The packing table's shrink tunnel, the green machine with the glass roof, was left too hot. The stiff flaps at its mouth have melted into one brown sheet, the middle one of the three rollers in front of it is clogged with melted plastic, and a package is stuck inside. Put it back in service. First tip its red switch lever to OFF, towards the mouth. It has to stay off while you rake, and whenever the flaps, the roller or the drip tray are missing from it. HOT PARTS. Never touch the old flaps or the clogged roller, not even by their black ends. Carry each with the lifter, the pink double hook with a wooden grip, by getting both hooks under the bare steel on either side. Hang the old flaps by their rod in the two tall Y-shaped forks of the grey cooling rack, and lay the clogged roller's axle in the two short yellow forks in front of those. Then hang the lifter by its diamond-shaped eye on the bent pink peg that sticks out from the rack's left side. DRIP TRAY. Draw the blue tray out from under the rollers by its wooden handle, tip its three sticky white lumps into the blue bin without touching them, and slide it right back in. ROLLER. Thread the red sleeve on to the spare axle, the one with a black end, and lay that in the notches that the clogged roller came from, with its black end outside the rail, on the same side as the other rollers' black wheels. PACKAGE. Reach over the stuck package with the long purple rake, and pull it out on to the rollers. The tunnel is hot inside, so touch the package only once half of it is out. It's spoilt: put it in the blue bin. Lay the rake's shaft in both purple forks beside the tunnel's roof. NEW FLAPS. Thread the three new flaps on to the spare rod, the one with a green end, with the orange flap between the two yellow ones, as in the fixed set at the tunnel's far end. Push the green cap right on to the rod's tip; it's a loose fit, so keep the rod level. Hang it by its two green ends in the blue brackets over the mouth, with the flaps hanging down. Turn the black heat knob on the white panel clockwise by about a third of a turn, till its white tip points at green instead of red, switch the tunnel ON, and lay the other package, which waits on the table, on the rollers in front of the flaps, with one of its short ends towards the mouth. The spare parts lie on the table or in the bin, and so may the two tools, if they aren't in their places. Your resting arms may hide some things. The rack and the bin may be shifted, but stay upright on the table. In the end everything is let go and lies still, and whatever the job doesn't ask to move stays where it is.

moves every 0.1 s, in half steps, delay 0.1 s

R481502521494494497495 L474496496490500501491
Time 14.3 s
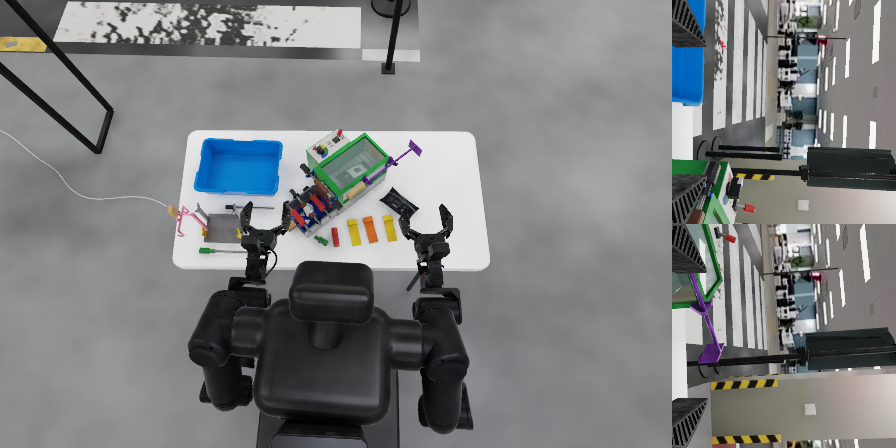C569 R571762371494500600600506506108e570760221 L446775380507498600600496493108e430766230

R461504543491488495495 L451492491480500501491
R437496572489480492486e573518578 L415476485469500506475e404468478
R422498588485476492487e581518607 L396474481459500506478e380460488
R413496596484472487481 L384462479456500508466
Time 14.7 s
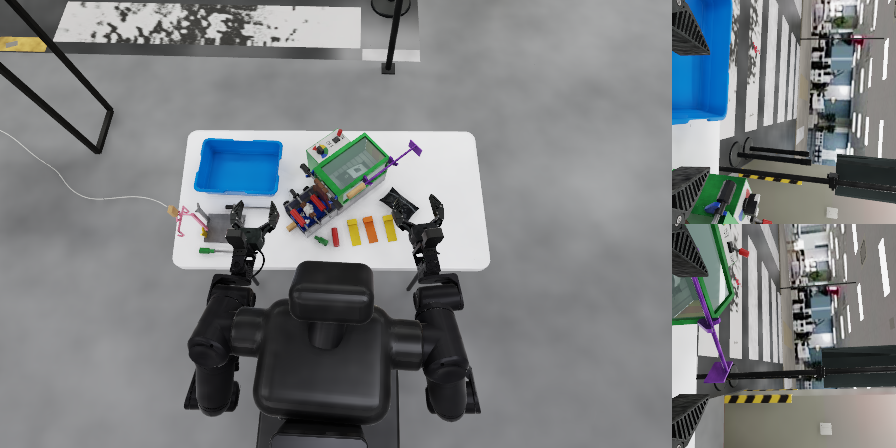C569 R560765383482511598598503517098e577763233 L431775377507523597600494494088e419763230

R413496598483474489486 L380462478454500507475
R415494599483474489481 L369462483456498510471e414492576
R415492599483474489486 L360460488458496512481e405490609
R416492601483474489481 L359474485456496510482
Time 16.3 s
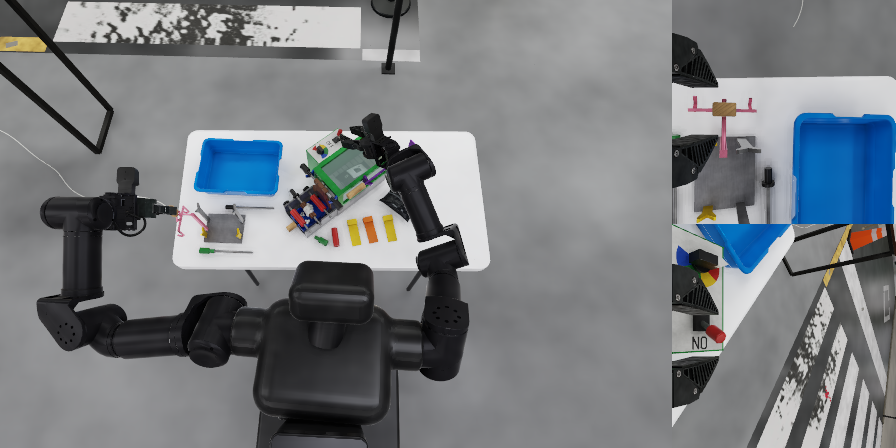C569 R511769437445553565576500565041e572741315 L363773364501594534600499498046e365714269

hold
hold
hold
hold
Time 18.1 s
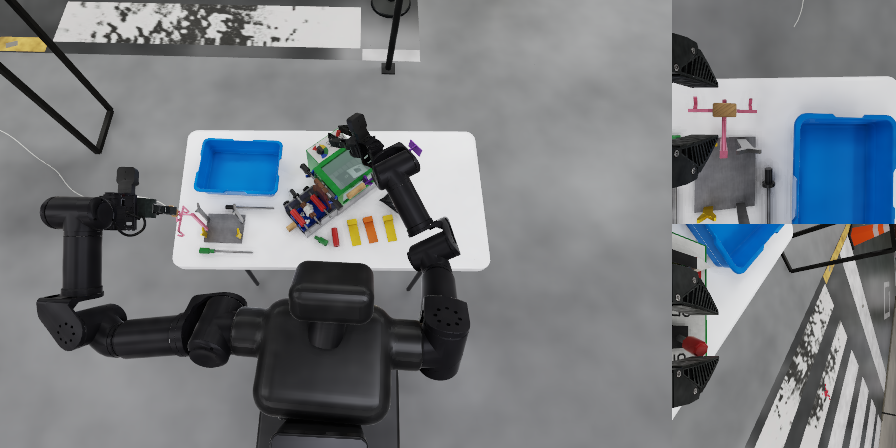C569 R499773441446552566577499564041e566738318 L363773364501594534600499498046e365714269

R475508480
R478506483
R482506487e508494503
R485504490e508492503
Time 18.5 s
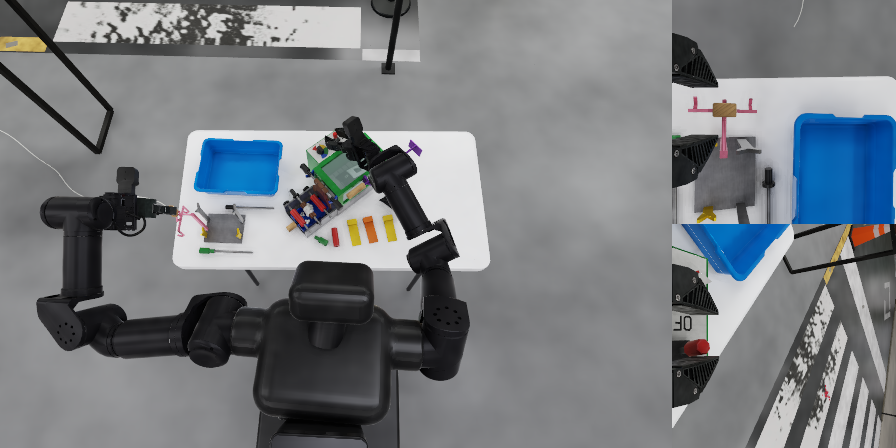C569 R496774438446552566577500564041e566739317 L363773364501594534600499498046e365714269

R495504495
R498504498
R497504495
R497504495
R496502497
R498502498
R498502498
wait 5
R517486480 L499520510498502500500
R534472463 L499540520
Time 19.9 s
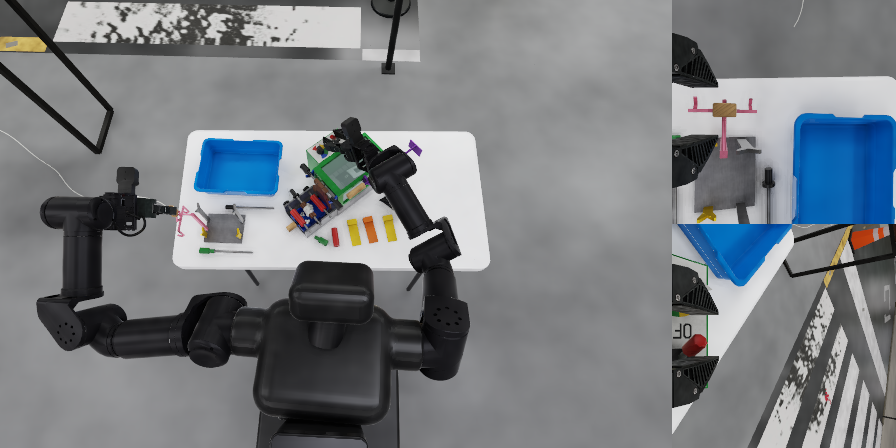C569 R496774437445553565576500564041e568739317 L363773365502594534600499497046e365713270

R555462445498504500500 L499550518496502499500
R572456438498510500500 L500550514e498478512
R573466428498516498500 L498542512
R572482422496518497500 L499538504
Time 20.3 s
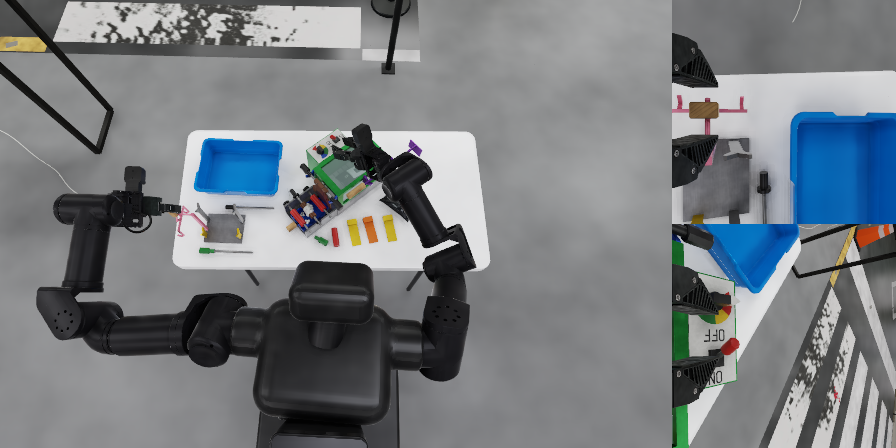C569 R508768423450557565580501560041e578745309 L362783369502594533600499496046e365710272

R567490415492518497500 L499524504
R573490418492522497500 L502518502
R570486419494522497500 L502508502500502500460
R569490419492520497500e503534450 L502504500500502500460
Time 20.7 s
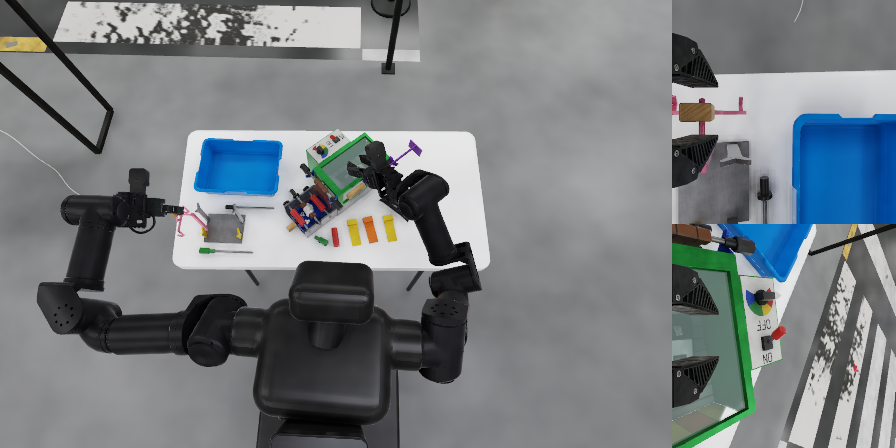C569 R521769404461563567587502549041e582752299 L362787370502595532600499496037e365709273

R569490419492522497500e493532454 L500500500500500500464
R574490422494522497500 L502498500500500500482
R570492419494522499500 L500498500500500500485
R574496420492522497500e542506452 L500498500500500500485
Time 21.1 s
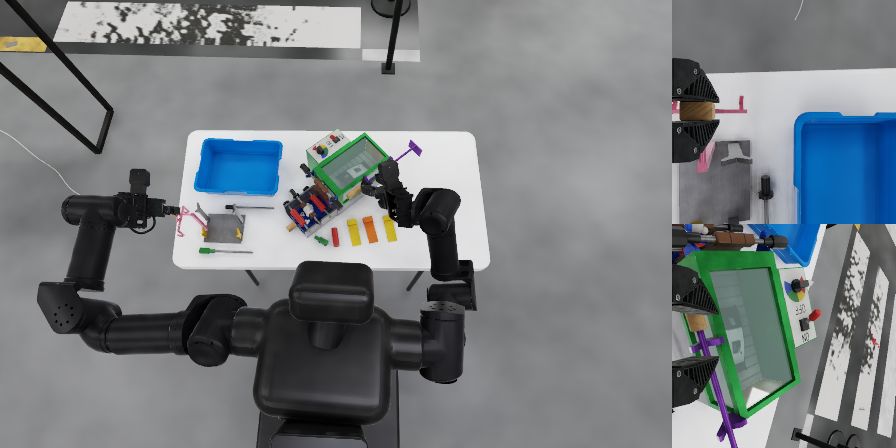C569 R533767386471568567593503537041e584757289 L362787370502595532600499496016e365709273

R576504420491522495500e569492443 L500500500500500500485
R576508420491522495500
R573518418491522495500
R571524417491522495500e578472410
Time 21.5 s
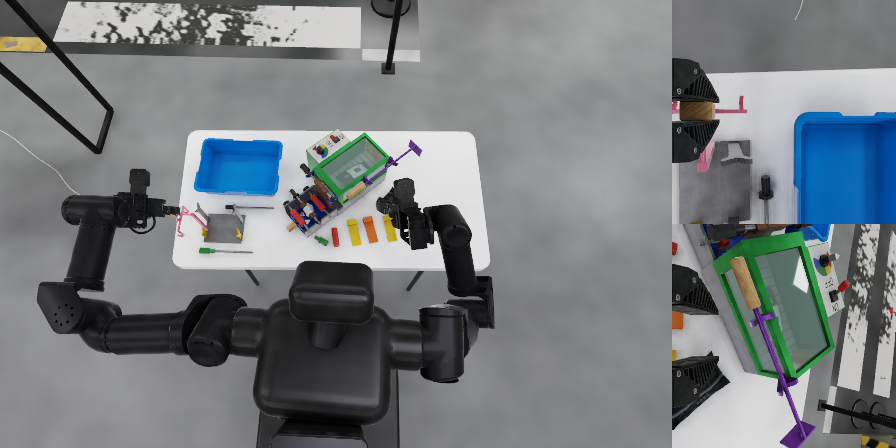C569 R547769369482573566597502524041e595756277 L362787370502595532600499496016e365709273

R556520435493516495500e574464426
R543516454495510493500
R526510474496508497500
R521504483498508500500e532476476
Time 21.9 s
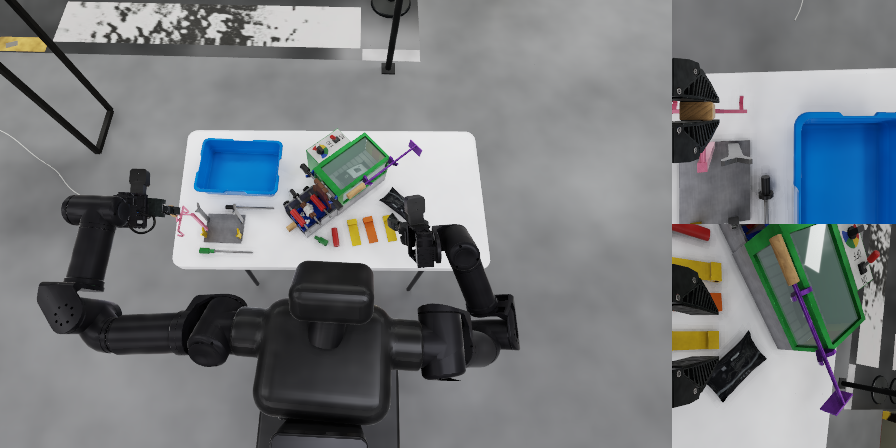C569 R554773359489577563599501516041e604752265 L362787370502595532600499496016e365709273

R515498494e530476486 Le498490500
R510498499 Le498490500
R506496503
R505494505
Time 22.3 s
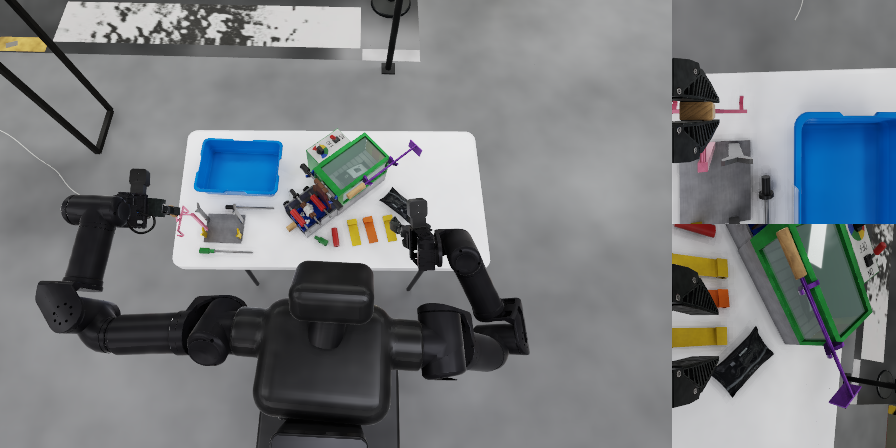C569 R556774357490577563599501515041e607750263 L363787370502595532600499495016e365708273

R505494505
R505494505
R503494505
R503496505
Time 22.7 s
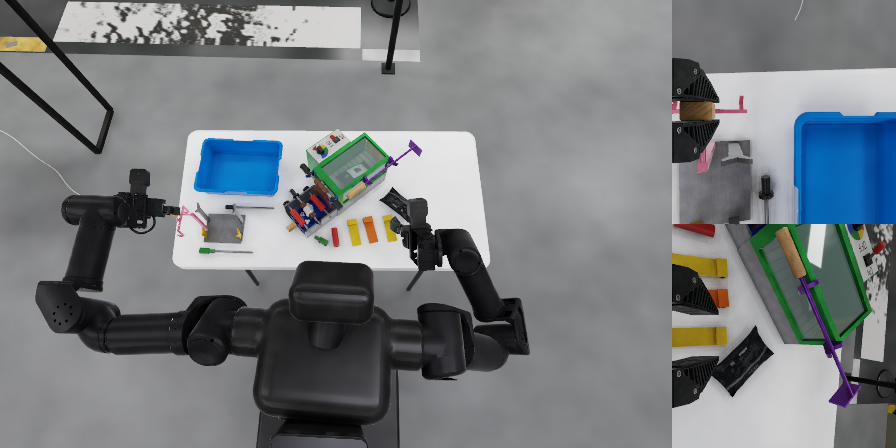C569 R556773358490577563599501514041e607750263 L362787370502595532600499496016e365708273

hold
hold
hold
L496486501
L492470501
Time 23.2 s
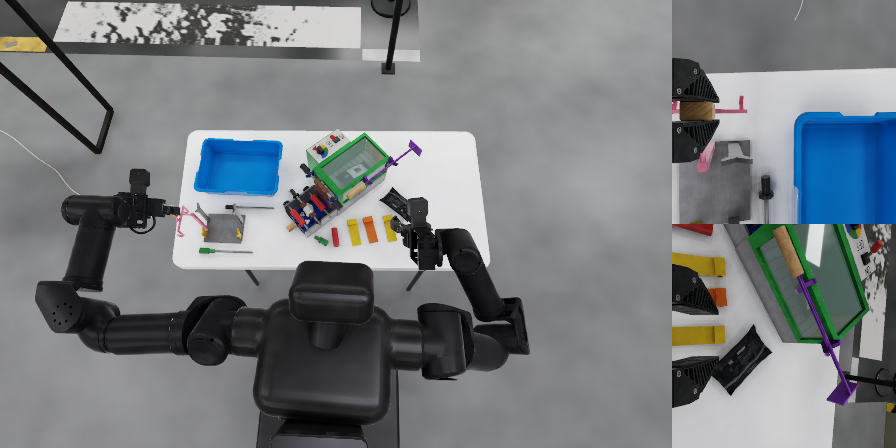C569 R556773358491577563599501514041e607750263 L362786369503595532600499496016e364708273

L467472503
L446478508
L457460506500504500490
L479438503500508500490
